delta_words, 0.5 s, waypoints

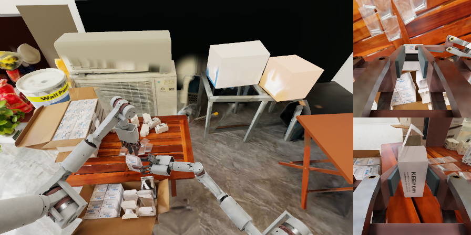R -195 755 437, -90 34 27, 28 0 96, 39. L -209 704 468, 1 100 0, 96 -1 -28, 22. Base. Camera 818, 0 70 71, 100 0 0

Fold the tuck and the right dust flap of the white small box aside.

R tipaway 0 close 4 L left 3 up 12 near 19 tipaway 0 close 9 B500500500
